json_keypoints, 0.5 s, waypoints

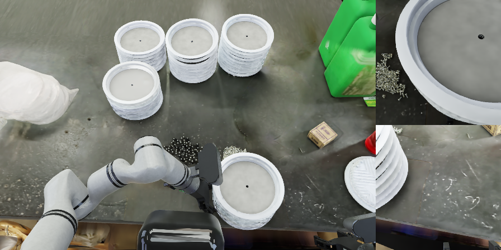R 168 -399 30, 44 10 -89, 22 -98 0, 62. L 267 -75 27, 3 -47 -88, -100 -8 1, 62. Camera 1 -7 836, 54 1 -84, 4 -100 1
{"right": {"points": [115.1, -410.8, 137.0, 159.5, -358.5, 30.3, 177.3, -438.6, 30.0]}, "left": {"points": [263.7, -19.6, 133.1, 226.3, -78.7, 27.3, 308.1, -72.3, 26.6]}}

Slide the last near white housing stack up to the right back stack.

{"right": {"points": [114.2, -410.4, 136.5, 159.5, -358.4, 30.1, 177.0, -438.5, 30.0]}, "left": {"points": [264.2, -83.2, 134.7, 228.9, -146.1, 30.4, 310.5, -138.5, 30.4]}}
